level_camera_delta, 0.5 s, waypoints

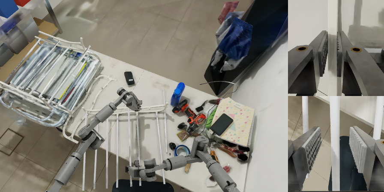R -47 1227 173, -32 91 27, 95 30 10, 34. L -5 1199 571, 32 94 14, 7 13 -99, 10. Camera 1307, 2 87 49, 100 -2 0

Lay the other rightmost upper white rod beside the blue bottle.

R499505501500500500502 L498501501500499500490
